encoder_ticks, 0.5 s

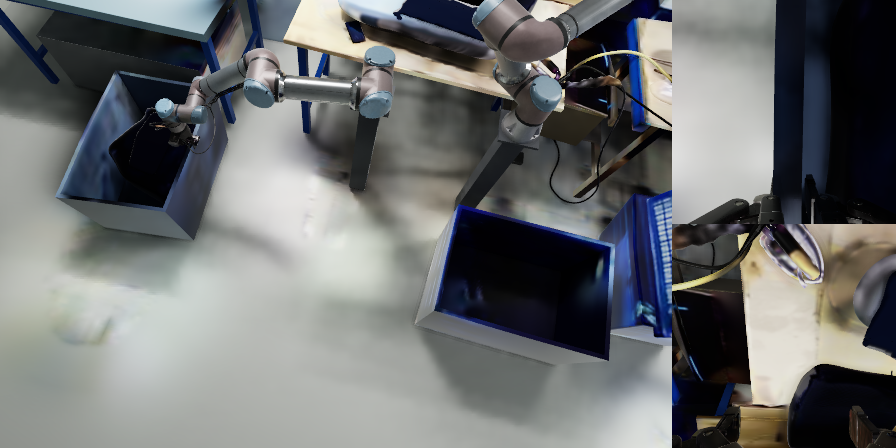R joints 44 -127 111 -94 -70 -41, 373 -369 1140, 47 0 -88, 2 100 1, 87. L joints 188 1 34 -122 -95 96, -234 1114 403, 9 -4 -100, -5 100 -4, 20. Camera -1162 218 2044, 39 7 -92, 24 -97 3
2552,608,3313,973,1246,1583,87,4192,2054,2439,659,972,3143,20

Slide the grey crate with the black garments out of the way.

2552,608,3313,973,1246,1583,88,4191,2073,2391,682,972,3143,0
